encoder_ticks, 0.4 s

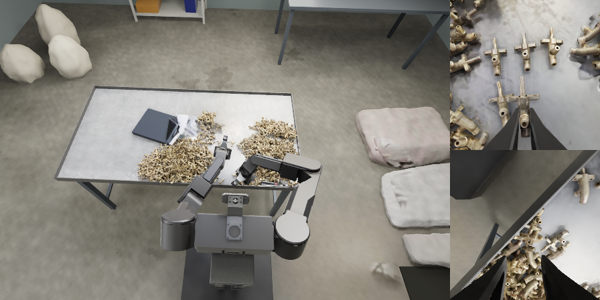R joints -69 25 94 -89 -32 61 46, 383 -56 92, 3 13 -99, 70 71 12, 36. L joints 35 -1 -35 63 16 21 -55, 592 66 48, 61 -4 -79, -15 -99 -6, 11. Camera -194 29 1373, 52 2 -86, 5 -100 1
1262,2328,3112,1032,1685,2738,2569,36,2445,2034,1649,2761,2226,2284,1418,11

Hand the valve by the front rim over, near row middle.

1300,2324,3094,1023,1754,2760,2534,37,2463,2057,1674,2714,2246,2303,1405,0
